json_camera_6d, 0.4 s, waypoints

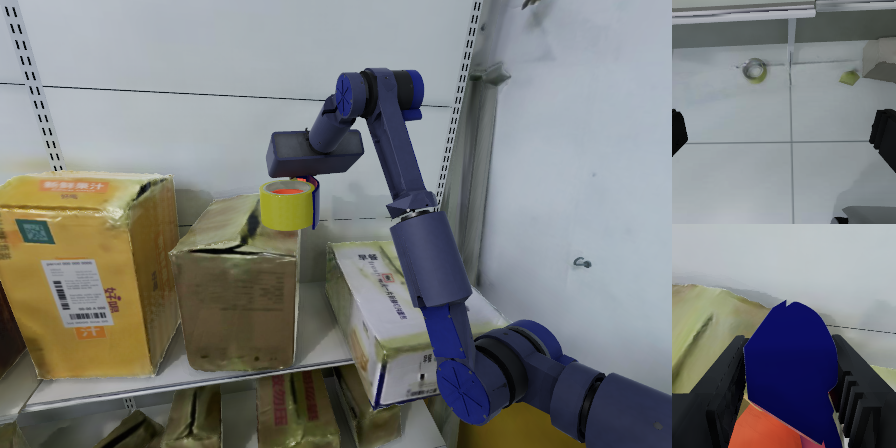R -71 -99 645, -31 19 93, 93 -13 34, 30. L -557 683 562, -18 48 86, 98 -1 21, 82. Base. Head -11 24. Camera 538, 6 -91 -40
{"right": {"position": [-0.071, -0.099, 0.645], "rotation": [-0.184, -0.973, 0.141, 0.932, -0.128, 0.338], "gripper": 0.030}, "left": {"position": [-0.557, 0.683, 0.562], "rotation": [-0.112, -0.879, 0.464, 0.977, -0.013, 0.212], "gripper": 0.082}, "base": [0.000, 0.000, 0.000], "head": [-0.190, 0.420]}

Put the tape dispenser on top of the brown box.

{"right": {"position": [-0.146, -0.090, 0.650], "rotation": [-0.210, -0.969, 0.132, 0.895, -0.137, 0.424], "gripper": 0.000}, "left": {"position": [-0.558, 0.683, 0.562], "rotation": [-0.113, -0.879, 0.463, 0.977, -0.013, 0.212], "gripper": 0.082}, "base": [0.000, 0.000, 0.001], "head": [-0.189, 0.421]}
